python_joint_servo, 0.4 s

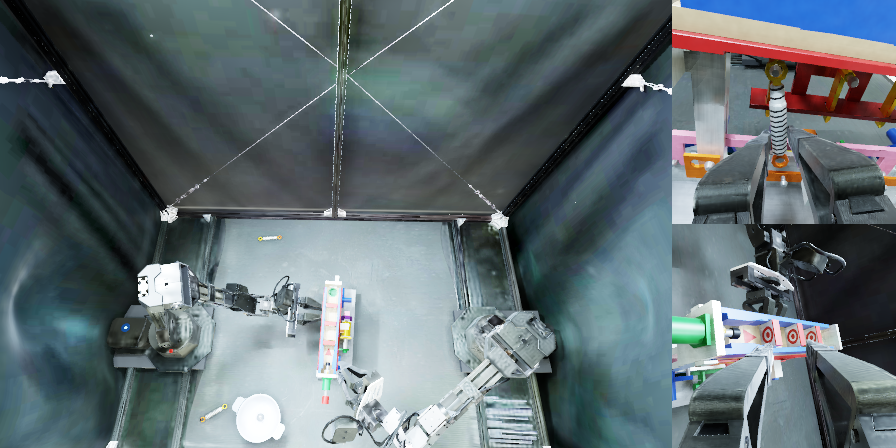R joints 39 13 0 110 -84 -139, -116 -16 275, 69 62 -36, 56 -15 82, 22. L joints 16 13 55 20 -65 -13, 52 25 129, -6 -100 -8, -99 5 11, 10. Camera -219 19 1244, 45 -2 -89, 1 -100 2
right.servo_j([0.685, 0.226, 0.001, 1.923, -1.461, -2.420])
right.gripper.move(0.022)
left.servo_j([0.271, 0.230, 0.959, 0.356, -1.134, -0.227])
left.gripper.move(0.010)

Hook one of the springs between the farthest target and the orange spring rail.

left.servo_j([0.279, 0.182, 0.984, 0.398, -1.009, -0.249])
left.gripper.move(0.000)
